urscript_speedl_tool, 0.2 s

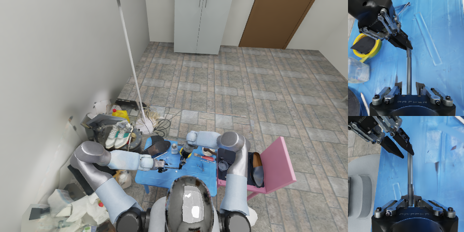R 64 1201 427, -29 86 -42, 6 45 89, 12. L -29 1189 427, 44 87 22, -7 28 -96, 29. Camera 1253, 1 79 62, 100 -2 0

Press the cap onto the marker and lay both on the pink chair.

speedl(in_tool([-0.059, -0.001, -0.022, 0.00, 0.00, 0.00]), a=5) # right
rq_move(255) # right
speedl(in_tool([-0.070, -0.018, -0.118, 0.00, 0.00, 0.00]), a=5) # left
rq_move(183) # left
